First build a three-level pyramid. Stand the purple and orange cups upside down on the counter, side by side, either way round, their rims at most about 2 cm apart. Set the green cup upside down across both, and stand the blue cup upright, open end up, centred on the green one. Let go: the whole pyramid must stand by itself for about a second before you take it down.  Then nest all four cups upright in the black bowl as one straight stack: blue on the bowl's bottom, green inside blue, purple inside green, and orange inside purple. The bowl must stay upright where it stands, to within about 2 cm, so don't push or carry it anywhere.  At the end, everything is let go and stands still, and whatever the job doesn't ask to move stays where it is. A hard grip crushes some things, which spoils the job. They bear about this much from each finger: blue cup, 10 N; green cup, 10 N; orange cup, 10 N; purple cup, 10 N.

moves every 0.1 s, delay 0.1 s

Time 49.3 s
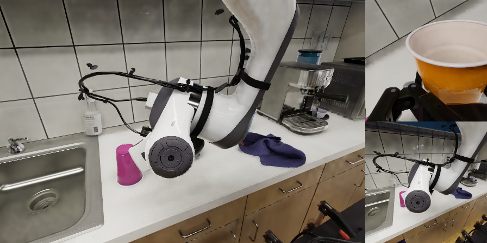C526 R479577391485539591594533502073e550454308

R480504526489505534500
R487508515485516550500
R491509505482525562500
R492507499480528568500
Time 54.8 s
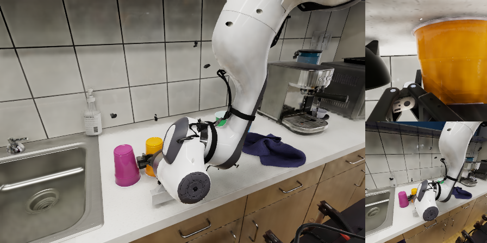C526 R468600393462536585409498459073e553474337

R503499498501499499514
R502499499501499499511
hold
hold
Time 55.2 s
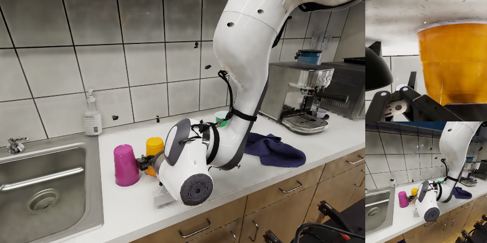C526 R469601392461536585409499459087e553474337

R500498501
hold
hold
hold
hold
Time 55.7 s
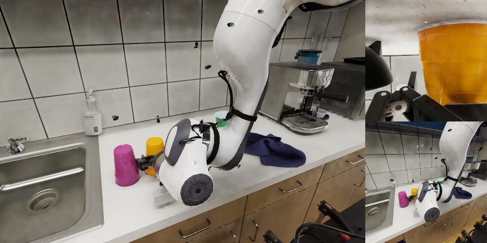C526 R469600392461536585409500459087e553473337

hold
R503492493
R506487486
R512482473
R518479464
R518483470e511479487
